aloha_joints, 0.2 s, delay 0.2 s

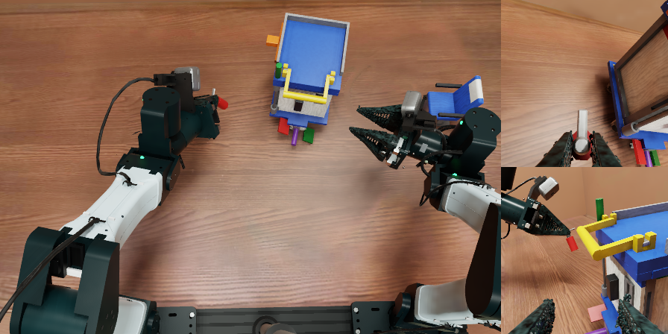R joints -13 92 32 48 -78 -6, 341 -164 199, 43 90 -5, 89 -44 -10, 37. L joints -12 90 43 17 15 -20, 417 111 154, 76 -43 -48, -24 -88 41, 9. Camera 18 46 899, 33 -1 -95, -3 -100 0
[-0.215, 1.574, 0.757, 0.294, 0.258, -0.341, 0.10, -0.231, 1.598, 0.556, 0.836, -1.364, -0.108, 0.41]

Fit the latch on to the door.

[-0.178, 1.443, 0.647, 0.439, 0.548, -0.624, 0.00, -0.109, 1.349, 0.433, 0.993, -1.214, 0.349, 0.46]
